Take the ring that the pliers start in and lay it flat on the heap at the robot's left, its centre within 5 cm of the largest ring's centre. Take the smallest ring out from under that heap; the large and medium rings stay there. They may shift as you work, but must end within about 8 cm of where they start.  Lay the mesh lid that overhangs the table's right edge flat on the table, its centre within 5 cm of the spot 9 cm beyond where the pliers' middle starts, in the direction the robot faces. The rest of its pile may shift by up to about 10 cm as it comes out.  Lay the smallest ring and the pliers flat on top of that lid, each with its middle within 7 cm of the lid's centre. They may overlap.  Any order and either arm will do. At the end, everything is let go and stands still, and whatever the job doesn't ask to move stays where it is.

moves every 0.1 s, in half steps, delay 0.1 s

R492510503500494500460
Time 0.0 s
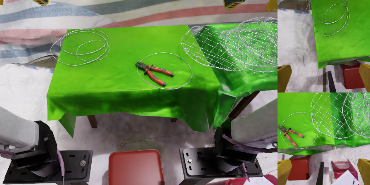C551 R571546357498589546600500504094 L436546355501588548600499500095

R485520507498488498460
R467542513496476498465
R452554518496464496485
R460544517498468496492
R458542521502466496500
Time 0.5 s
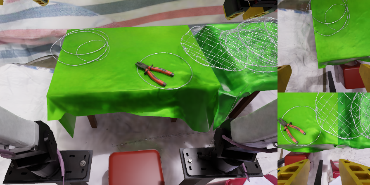C551 R566555359493591540598500517040 L436546355501588548600499500095

R454544526502462496500
R456542522502466498500
R452546524500462498500
R452554526500460498500
R456548522498464498500
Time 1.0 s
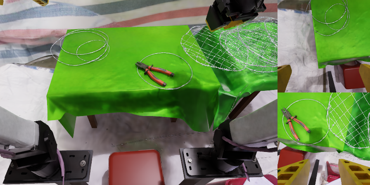C551 R558564362488592537593497537040 L436546355501588548600499500095

R452554522498462498500
R450554526498460498500
R454548520498464498500
R450554522496462498500
R448558522498460498500
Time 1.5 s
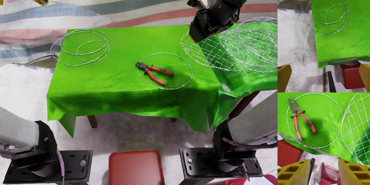C551 R550575366483594530582497557040 L436546355501588548600499500095

R454550516498464500500
R452556516496462500500
R450558520496460500500
R452552516496464500500
R449558514494460499500
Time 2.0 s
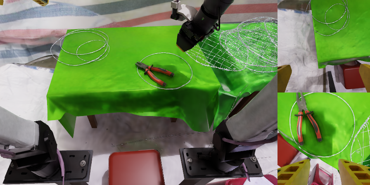C551 R542586370479595523567497574040 L436546355501588548600499500095

R449560514494458499500
R453552510496464500500
R453558512494462499500
R451560514496462500500
R455558510494464499500
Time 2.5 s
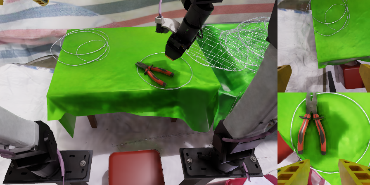C551 R534598373478596514549499587040 L436546355501588548600499500095

R459560511496468502500
R465550511498472502500
R469548511500476502500
R477546506498482502500
R486540501498488504500
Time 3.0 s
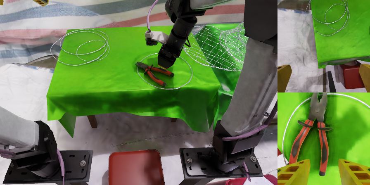C551 R529609375477597509535499594040 L436546355501588548600499500095

R492536497498492504500
R495534492496494504500
R495534490494494503500
R495528490494496503500
R497526488494496503500
